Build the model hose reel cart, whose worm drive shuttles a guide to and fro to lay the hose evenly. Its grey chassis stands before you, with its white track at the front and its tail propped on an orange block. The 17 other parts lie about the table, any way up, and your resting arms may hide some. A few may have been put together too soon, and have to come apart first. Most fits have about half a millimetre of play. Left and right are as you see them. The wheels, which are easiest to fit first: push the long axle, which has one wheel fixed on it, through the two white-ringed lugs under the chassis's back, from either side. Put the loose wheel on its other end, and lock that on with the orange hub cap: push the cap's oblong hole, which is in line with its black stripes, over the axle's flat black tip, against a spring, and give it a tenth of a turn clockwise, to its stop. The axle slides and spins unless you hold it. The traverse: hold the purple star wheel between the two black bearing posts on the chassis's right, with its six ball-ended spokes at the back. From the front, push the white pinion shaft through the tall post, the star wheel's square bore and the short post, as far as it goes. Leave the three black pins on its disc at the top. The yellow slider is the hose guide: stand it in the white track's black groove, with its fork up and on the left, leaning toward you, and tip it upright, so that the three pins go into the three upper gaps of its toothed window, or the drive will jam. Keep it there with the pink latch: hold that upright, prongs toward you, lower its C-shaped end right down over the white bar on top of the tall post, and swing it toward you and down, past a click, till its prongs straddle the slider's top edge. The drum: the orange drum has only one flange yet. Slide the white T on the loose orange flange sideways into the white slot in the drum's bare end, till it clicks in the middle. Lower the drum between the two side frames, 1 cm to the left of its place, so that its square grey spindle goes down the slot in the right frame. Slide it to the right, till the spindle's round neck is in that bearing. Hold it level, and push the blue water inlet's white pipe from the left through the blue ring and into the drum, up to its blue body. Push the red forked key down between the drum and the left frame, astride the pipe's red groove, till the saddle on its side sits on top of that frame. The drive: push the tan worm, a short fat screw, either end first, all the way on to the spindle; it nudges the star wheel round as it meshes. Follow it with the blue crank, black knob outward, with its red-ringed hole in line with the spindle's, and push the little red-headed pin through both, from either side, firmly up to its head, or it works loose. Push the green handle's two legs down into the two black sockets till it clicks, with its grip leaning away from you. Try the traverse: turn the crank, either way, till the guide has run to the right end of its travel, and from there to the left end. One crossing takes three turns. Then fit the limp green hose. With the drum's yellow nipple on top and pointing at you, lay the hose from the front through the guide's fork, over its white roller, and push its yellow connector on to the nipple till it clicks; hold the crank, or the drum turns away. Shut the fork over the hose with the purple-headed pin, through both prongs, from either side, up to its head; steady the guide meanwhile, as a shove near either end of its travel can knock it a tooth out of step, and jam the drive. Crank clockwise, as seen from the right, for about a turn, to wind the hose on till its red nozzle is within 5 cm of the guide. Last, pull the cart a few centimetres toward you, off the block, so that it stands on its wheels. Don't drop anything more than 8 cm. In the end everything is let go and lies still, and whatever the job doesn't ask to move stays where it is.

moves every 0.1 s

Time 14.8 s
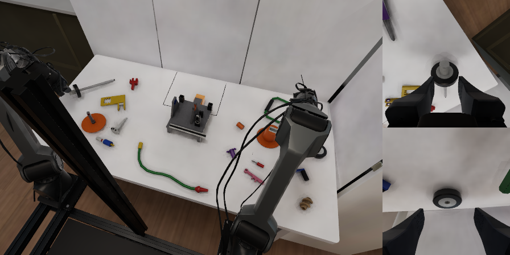C555 R616683364546587482537500593079 L366677432517593533447480583038

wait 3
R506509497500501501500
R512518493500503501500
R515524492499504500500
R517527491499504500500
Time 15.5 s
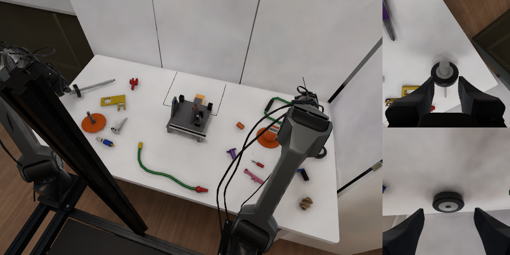C555 R619687363545587481538500592079 L366677432517593533447480583038

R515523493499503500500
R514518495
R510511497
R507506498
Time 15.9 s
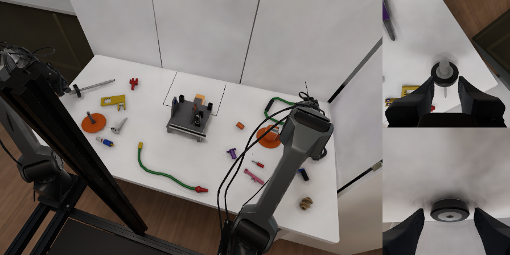C555 R621692362545587480539501592079 L366677432517593533447480583038

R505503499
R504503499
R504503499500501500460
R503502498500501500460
